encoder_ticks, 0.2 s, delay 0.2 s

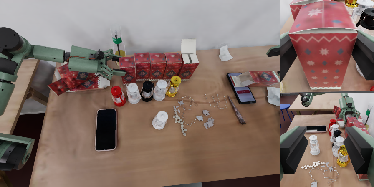R joints 124 -69 -62 -97 101 109 -43, 389 -228 313, 0 95 -30, 100 -1 0, 44. L joints 52 78 -85 -73 -86 77 64, 539 166 113, 6 -93 -37, -100 -7 1, 56. Camera 201 106 551, 43 -2 -90, -3 -100 0
3455,1267,1348,941,3195,3285,1561,44,2635,2933,1082,1219,1068,2919,2781,56

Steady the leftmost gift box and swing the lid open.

3455,1267,1348,941,3195,3285,1561,45,2615,2910,1080,1169,1061,2935,2714,46
